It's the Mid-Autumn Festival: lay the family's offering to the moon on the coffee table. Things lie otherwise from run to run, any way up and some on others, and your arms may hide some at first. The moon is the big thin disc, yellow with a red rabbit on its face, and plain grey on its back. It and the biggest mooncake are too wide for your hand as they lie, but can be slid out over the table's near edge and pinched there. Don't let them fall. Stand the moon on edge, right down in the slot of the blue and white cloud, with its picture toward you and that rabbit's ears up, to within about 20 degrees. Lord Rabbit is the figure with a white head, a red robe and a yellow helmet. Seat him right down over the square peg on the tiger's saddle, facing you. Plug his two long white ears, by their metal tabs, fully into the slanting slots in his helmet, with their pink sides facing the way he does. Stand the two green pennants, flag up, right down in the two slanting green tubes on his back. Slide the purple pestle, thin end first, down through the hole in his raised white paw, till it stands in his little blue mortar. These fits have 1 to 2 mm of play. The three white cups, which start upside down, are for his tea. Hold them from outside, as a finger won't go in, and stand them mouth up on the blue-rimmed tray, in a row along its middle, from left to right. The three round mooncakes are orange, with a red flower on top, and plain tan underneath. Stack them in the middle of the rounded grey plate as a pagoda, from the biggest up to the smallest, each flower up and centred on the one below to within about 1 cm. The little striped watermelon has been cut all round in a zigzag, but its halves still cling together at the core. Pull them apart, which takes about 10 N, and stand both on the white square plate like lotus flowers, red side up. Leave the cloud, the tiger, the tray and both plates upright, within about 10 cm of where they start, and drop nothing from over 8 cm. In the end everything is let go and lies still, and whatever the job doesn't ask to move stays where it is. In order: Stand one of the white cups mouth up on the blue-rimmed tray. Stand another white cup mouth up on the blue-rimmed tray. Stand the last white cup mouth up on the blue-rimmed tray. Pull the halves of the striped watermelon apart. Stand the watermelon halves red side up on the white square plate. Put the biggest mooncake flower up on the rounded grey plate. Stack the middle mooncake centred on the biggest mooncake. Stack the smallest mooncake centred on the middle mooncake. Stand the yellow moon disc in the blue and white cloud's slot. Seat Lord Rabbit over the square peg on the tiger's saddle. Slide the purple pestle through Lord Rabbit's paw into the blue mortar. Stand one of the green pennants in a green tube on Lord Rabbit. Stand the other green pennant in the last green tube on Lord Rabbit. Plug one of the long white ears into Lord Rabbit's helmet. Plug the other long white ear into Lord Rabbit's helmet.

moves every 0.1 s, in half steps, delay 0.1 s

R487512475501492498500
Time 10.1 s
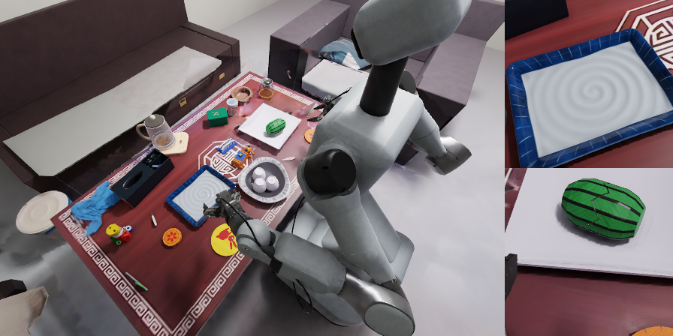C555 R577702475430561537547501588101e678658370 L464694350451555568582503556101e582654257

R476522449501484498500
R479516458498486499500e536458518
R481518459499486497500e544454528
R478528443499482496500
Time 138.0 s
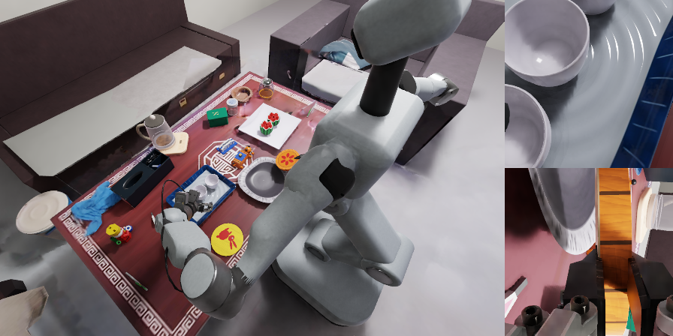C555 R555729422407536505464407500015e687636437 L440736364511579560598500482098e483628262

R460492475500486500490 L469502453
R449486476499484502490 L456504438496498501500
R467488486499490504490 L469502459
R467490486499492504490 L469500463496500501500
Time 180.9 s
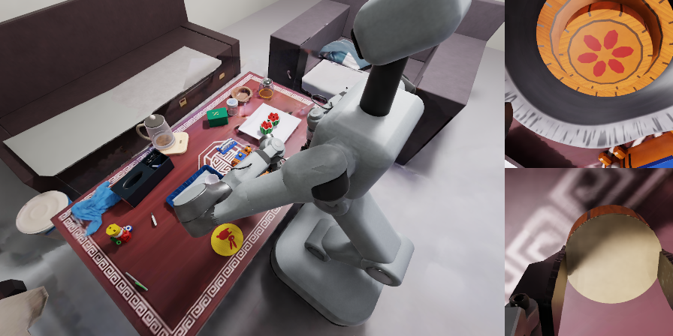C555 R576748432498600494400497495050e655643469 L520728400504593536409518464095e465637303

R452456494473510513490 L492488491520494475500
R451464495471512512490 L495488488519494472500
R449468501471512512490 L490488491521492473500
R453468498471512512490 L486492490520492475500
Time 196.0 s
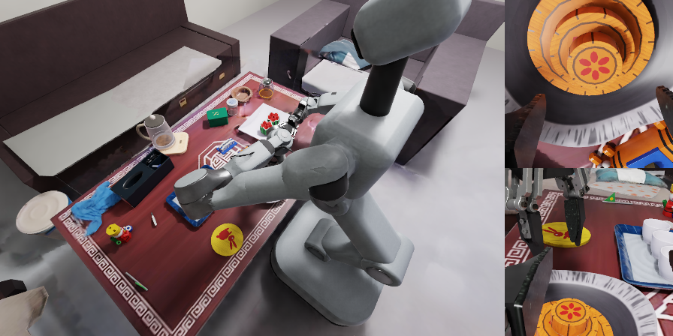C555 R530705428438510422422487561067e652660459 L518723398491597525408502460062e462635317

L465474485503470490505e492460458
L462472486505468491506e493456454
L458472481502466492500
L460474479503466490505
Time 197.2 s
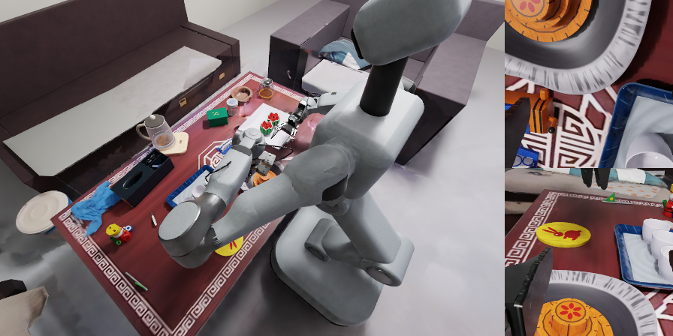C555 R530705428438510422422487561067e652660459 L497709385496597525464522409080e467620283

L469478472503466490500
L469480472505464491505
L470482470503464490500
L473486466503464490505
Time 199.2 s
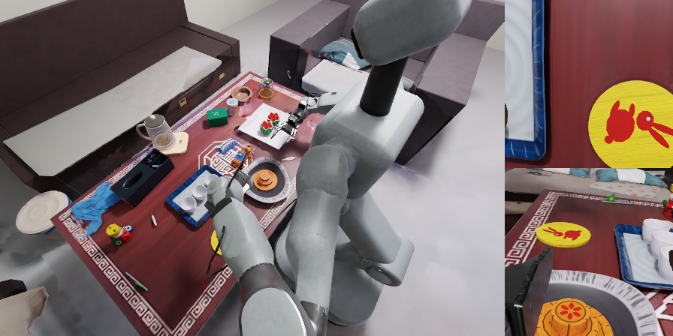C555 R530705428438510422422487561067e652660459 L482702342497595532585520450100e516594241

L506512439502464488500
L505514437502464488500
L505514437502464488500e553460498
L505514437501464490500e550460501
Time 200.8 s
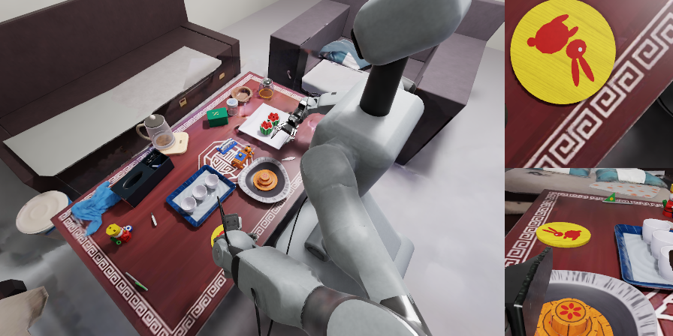C555 R530705428438510422422487561067e652660459 L485709312494594534599501513100e542580239

L503504484501492496500
L500502487
L500500494
hold
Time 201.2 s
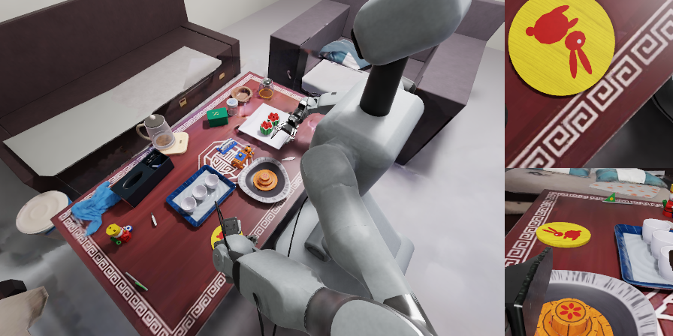C555 R530705428438510422422487561067e652660459 L486710310495594534599500516100e542580239

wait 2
L486518512496490499493
L470536529494480498493
L466544544495480496486
L464546541495478496490
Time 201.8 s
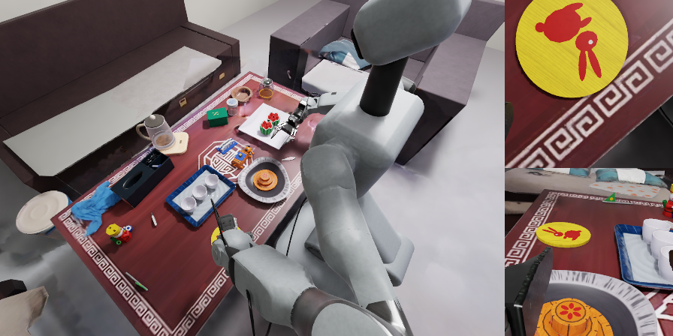C555 R530705428438510422422487561067e652660459 L481716314493595530596499528091e534585238

L474532530496486499494e426520509
L474534530497486497488e420514515
L468544530493480496489
L468538530494482498493
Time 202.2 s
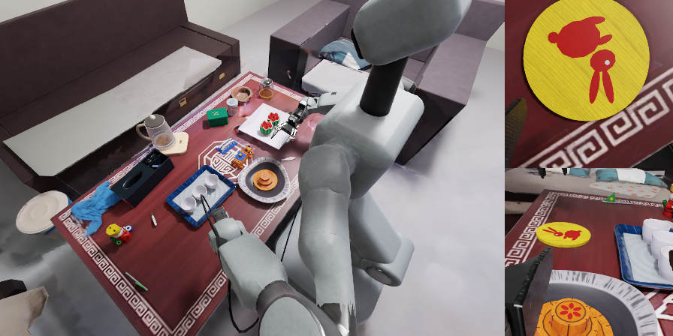C555 R530705428438510422422487561067e652660459 L474724321491596525591498542076e518592240

L469538532494482498488
L464544535493478496489e410534535
L466540536495482496492e415528539
L465542531494482498500
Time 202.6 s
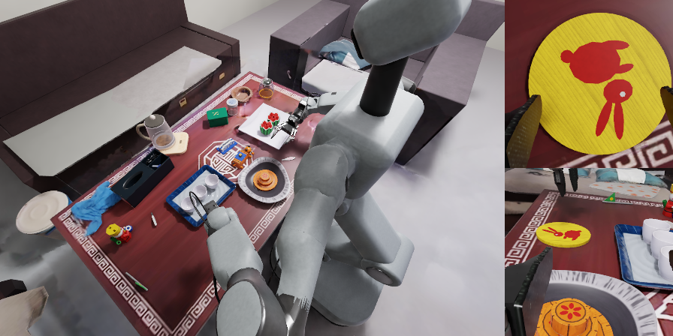C555 R530705428438510422422487561067e652660459 L468732328490597520583497555065e502601246

L462546534492478498500
L466540536494482498500
L465540533494482498500
L466542527494482498500
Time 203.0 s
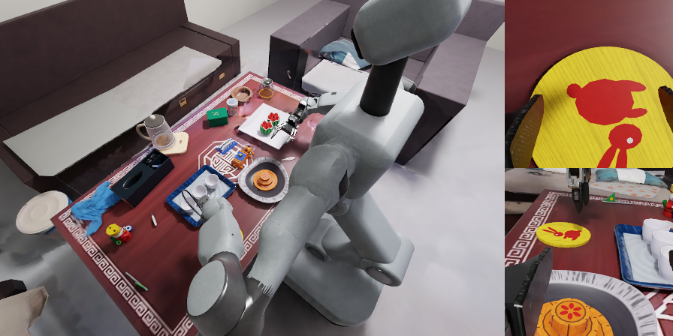C555 R530705428438510422422487561067e652660459 L462740334490598514573498568065e489608254

L469538526496486499500
L476528516496490499500
L485526508496494499500
L492526506498496499500
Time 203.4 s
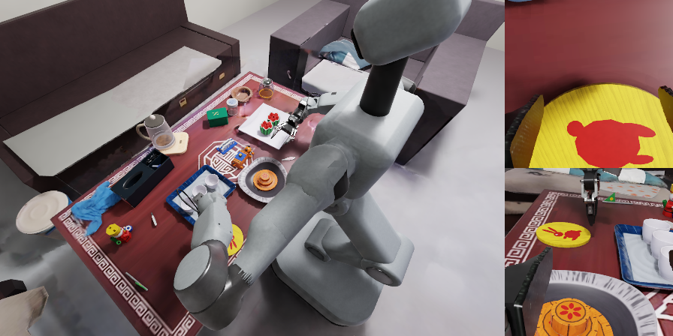C555 R530705428438510422422487561067e652660459 L457747339490599511568499573065e482613261

L495524503
L497520501498496499500
L497516501
L497514501
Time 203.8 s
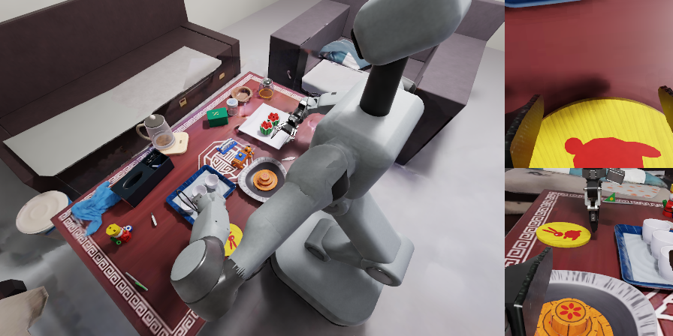C555 R530705428438510422422487561067e652660459 L456750340490599510566499575065e479616264

L497514501
L499514502500498500500
L499512502
L500508500
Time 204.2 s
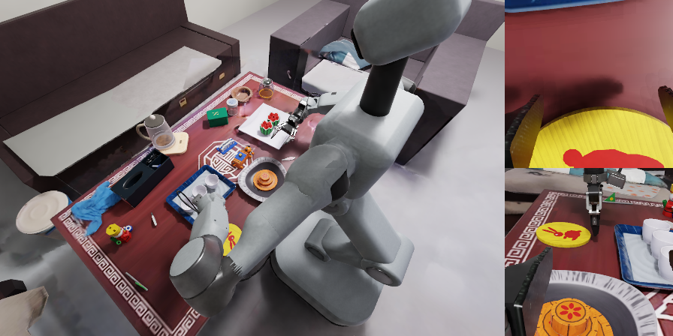C555 R530705428438510422422487561067e652660459 L455753340489599510565499576065e478617265

hold
hold
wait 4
L500506500
L500510500
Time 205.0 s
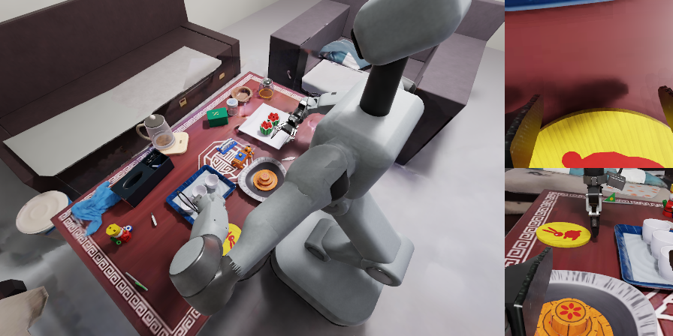C555 R530705428438510422422487561067e652660459 L455754340489599510565499576065e478617266

L503510499
L503510499
L500512500
L500510500
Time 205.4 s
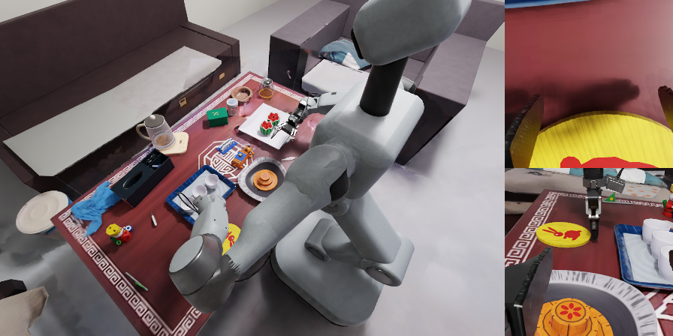C555 R530705428438510422422487561067e652660459 L455756340489599510565499576065e477618267

L500506500
L500506500
L500506500
L501506498
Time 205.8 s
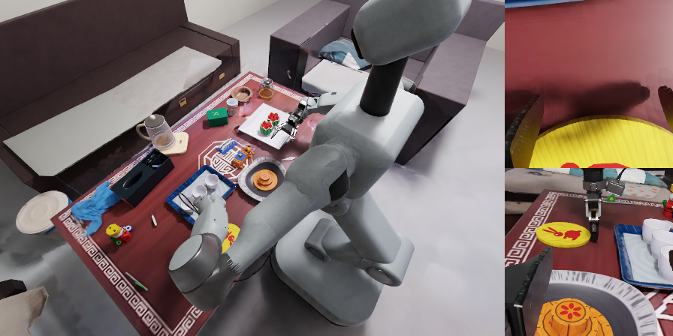C555 R530705428438510422422487561067e652660459 L455757340489599510565499576064e477619267

L502506501
L502508501
L500508500
L501506498
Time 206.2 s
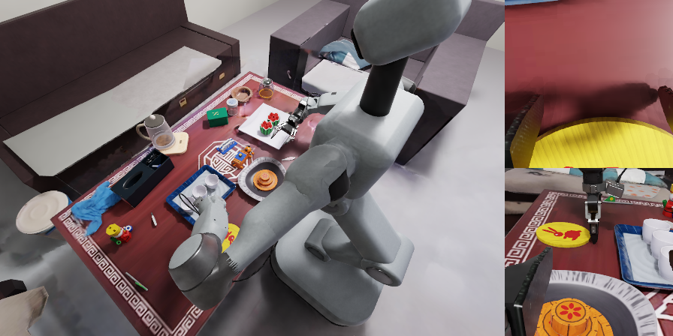C555 R530705428438510422422487561067e652660459 L455758340489599510565499576065e476619268

hold
L500500500
hold
L500498500
L500496500
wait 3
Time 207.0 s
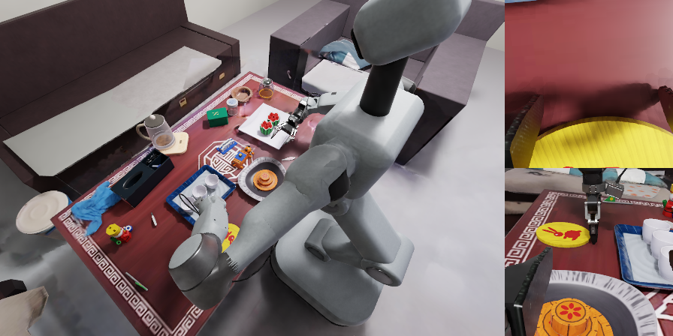C555 R530705428438510422422487561067e652660459 L456758340489599510565499576065e477619268

hold
L503498497
L507498492
L510498488
L515500486
L528502477
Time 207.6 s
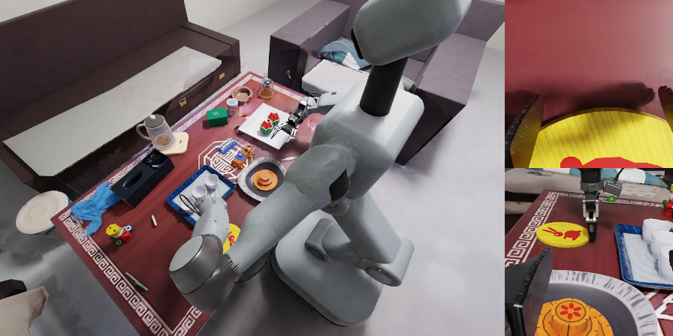C555 R530705428438510422422487561067e652660459 L457757338489599510565499576065e478618266

L536502471
L542504467
L544504465
L544504465
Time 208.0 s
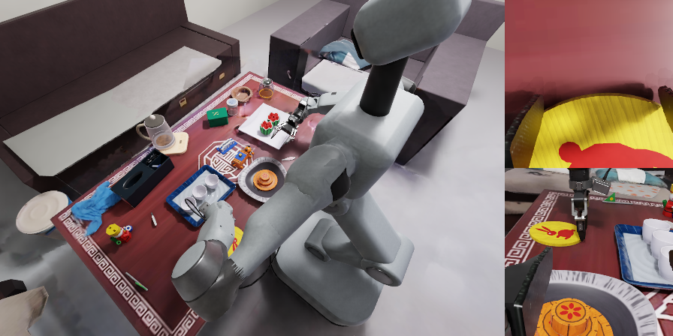C555 R530705428438510422422487561067e652660459 L463757333489599510565500576065e480616263

L544504465
L544502465
L544502465
L544504467
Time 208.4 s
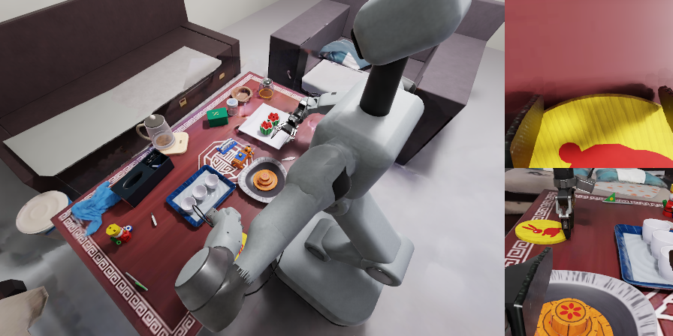C555 R530705428438510422422487561067e652660459 L470757326488599510565500576065e484613259

L545504468
L546502466
L546502466
L533502475
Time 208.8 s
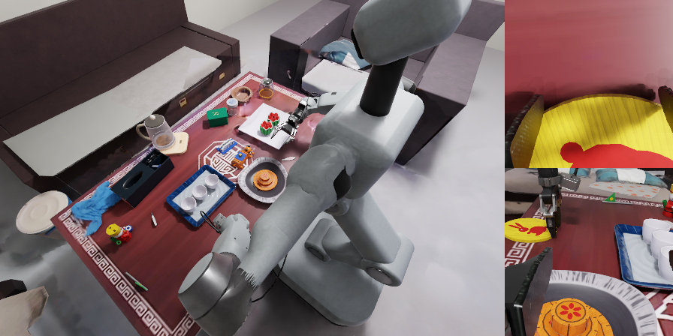C555 R530705428438510422422487561067e652660459 L478757320488599510565500576065e486611257

L524502484
L511502493
L508502496
L505486497498500499505
